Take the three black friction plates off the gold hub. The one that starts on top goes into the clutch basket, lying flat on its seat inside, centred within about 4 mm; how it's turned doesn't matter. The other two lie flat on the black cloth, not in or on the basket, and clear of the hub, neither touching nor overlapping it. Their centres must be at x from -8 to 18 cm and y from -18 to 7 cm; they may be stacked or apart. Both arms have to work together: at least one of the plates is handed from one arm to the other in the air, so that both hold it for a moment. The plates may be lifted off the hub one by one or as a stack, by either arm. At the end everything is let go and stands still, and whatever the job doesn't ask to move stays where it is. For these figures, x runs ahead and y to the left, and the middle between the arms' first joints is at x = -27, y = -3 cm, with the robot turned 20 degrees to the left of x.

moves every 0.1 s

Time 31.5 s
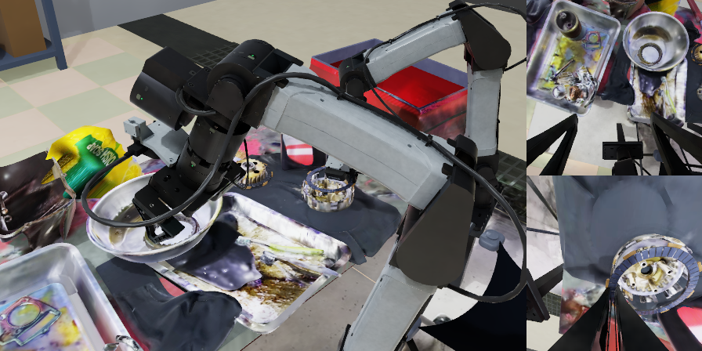C535 R552672485508600496409509541008 L474613381462589524553500585098

R495515501
R494515501
R496516500500500497492
R498516500500500496492
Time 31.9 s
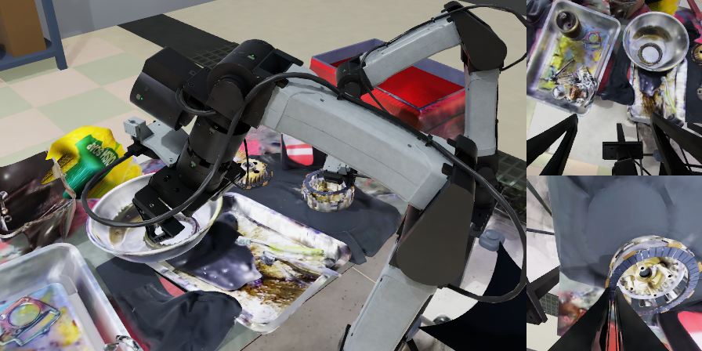C535 R551674486509600496410510541008 L474613381462589524553500585098

R499515500500500496492
R499514500500500496492
R499512500
R498510500
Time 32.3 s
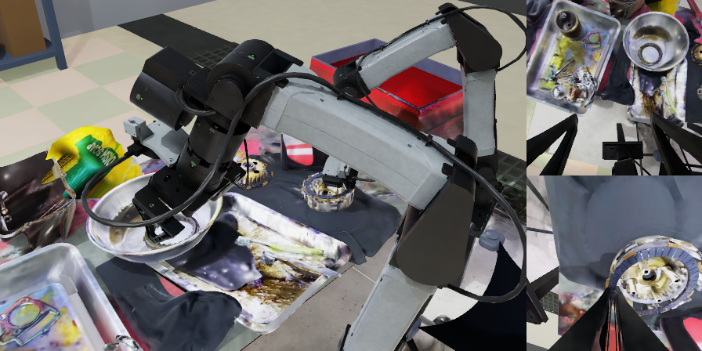C535 R551676485512599496410512541008 L474613381462589524553500585098

R498509500
R498508500
R498508500
R498508500
R498508500
R498508500
R498507500
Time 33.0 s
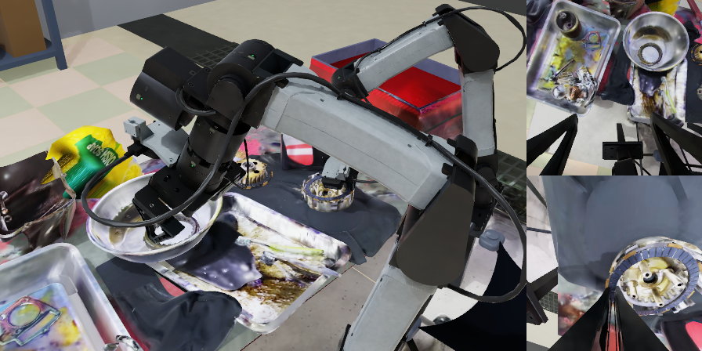C535 R551678485513599496410513541008 L474613381462589524553500585098

R498504501
R499502501
hold
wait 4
R500501501500500500514
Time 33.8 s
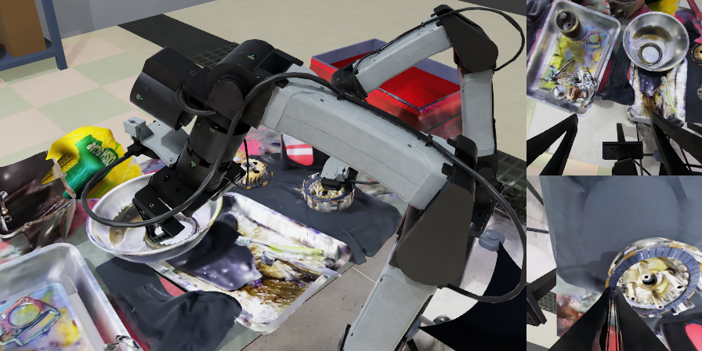C535 R551678485513599496410513541009 L474613381462589524553500585098

R500501501500500500512
R500501501500500500510
hold
hold
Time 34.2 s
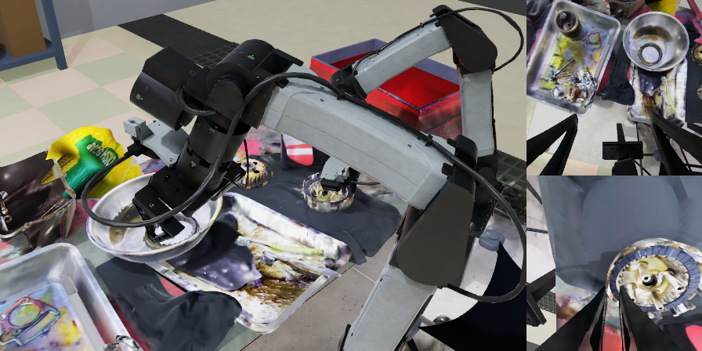C535 R551679485513599496410513541019 L474613381462589524553500585098

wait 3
R498489500500500504500
R495479500501500508500
R493464501501500514500
R491452501501500519500
R488452503502501519486
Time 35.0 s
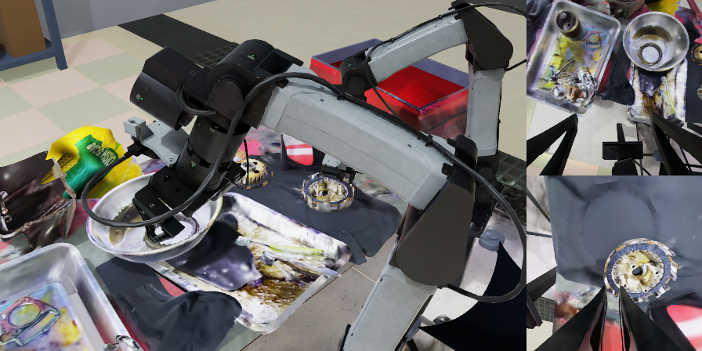C535 R548670485500600497409501541015 L474613381462589524553500585098

R486460503502501517486
R474476508503503512494
R462485512504504510500
R458490514505505509500
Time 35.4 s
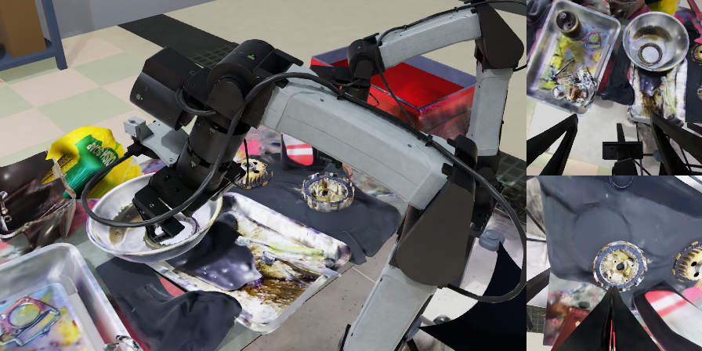C535 R542663487489599499409490541002 L474613381462589524553500585098

R456498516505506506500
R456502517505507505500
R457500517505508506500
R456500519505508506500
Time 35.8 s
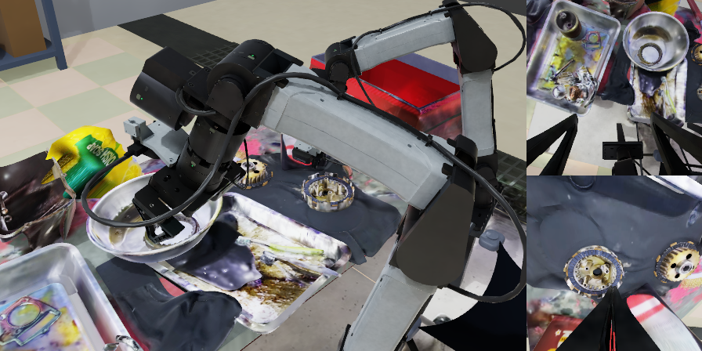C535 R530665490487599503411487544002 L474613381462589524553500585098

R456500521505509506500
R458500522505509506500
R460504524505510505500
R463505525505510504500
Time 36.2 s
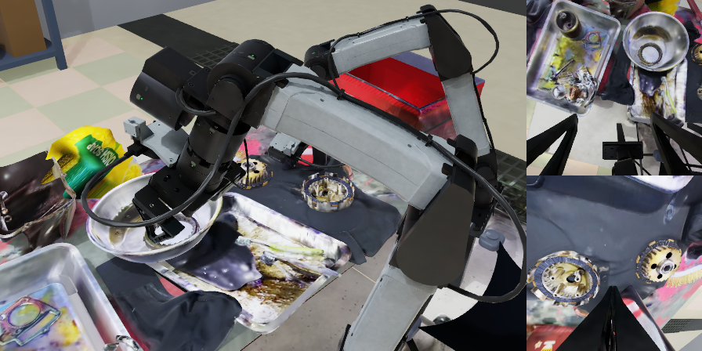C535 R517667496484598507414482549002 L474613381462589524553500585098

R464504525505510504500
R476502519504508504500
R483505514503506503500
R487507511502505502500
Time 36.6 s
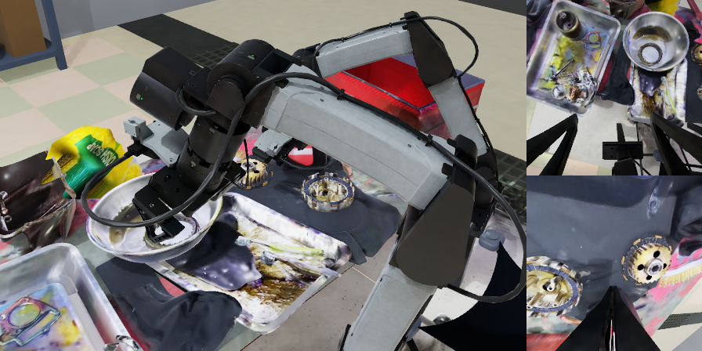C535 R511670500484598511417480552002 L474613381462589524553500585098

R484510511502505502500
R485510511502505502500
R486507510502505503500
R487503509502504504500
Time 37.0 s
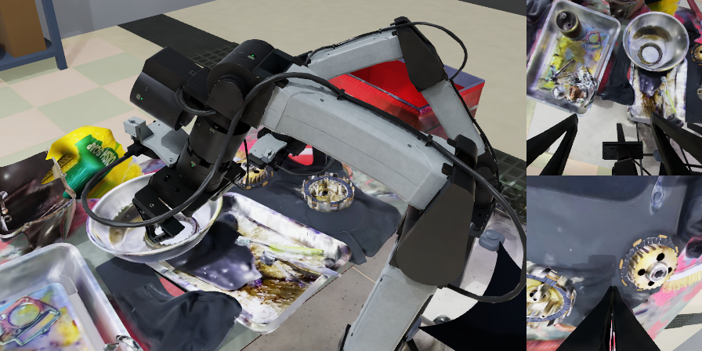C535 R509675502486598511417482553002 L474613381462589524553500585098

R486502508502504504500
R486502508501504504500
R486504508501504503500
R488503508501504503500
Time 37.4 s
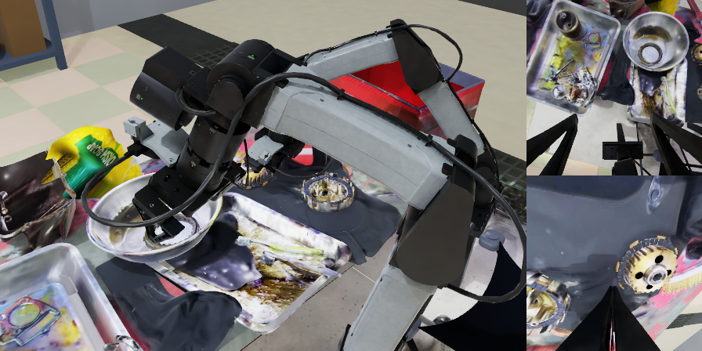C535 R507677503485598512418481554002 L474613381462589524553500585098

R490500507501504503500
R492498505501503503500
R492496505501503504500
R492496505501503504500
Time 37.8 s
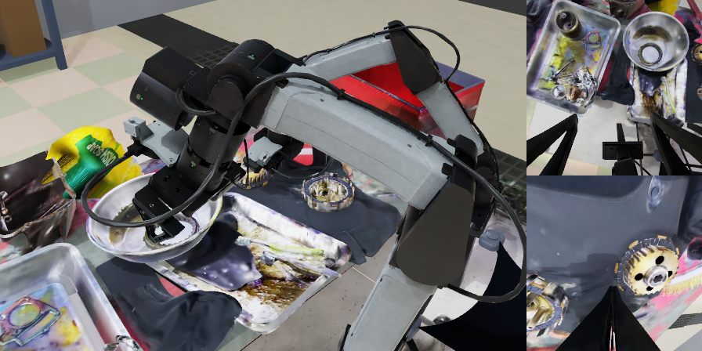C535 R507677503485598512418481554002 L474613381462589524553500585098

R492496505501503504500
R493496505501503503500
R493496504502503503500
R493496505502503503500
R493496504501503503500
R493496504501503503500
R493496504501503503500
R493496504501503503500
R493496504501503503500
R493496504501503503500
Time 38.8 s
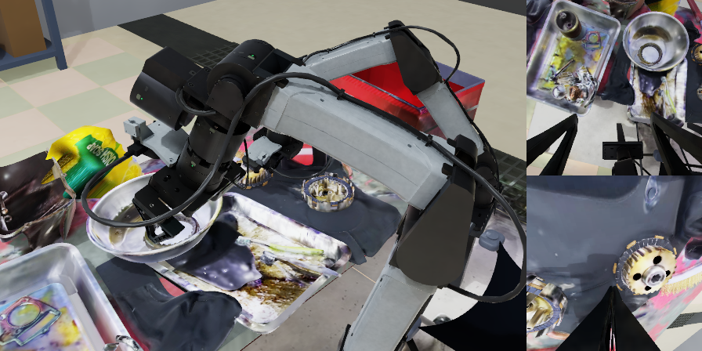C535 R506677503485598512419480555002 L474613381462589524553500585098

R494497504501503503500
R496499503
R498500502
hold
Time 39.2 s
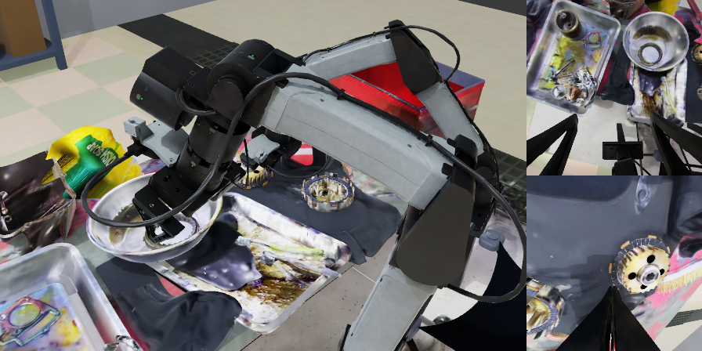C535 R505676504483598513420478556002 L474613381462589524553500585098

hold
hold
R497505501
R496509501500502500500
R495513501499502500500
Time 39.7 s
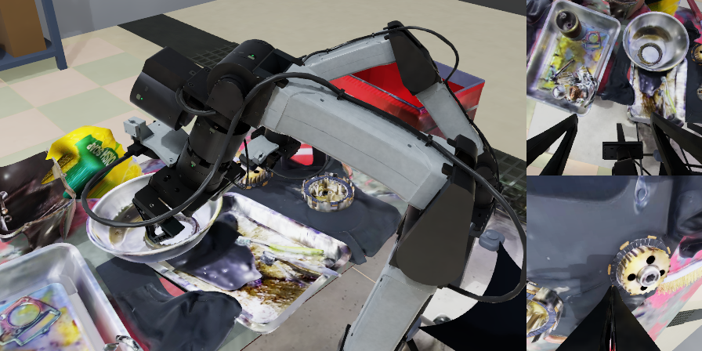C535 R505678504483598513421478557002 L474613381462589524553500585098

R494514501499503501500
R494511501
R494508501
R495508500499502501500
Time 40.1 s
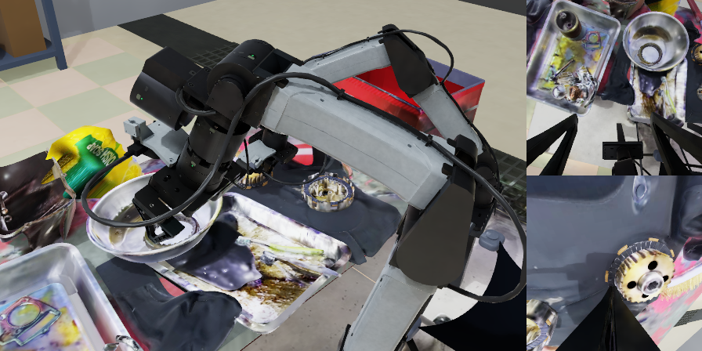C535 R503681504482597513422478559002 L474613381462589524553500585098

R497509500
R496507500
R495505501500501502500
R495503500
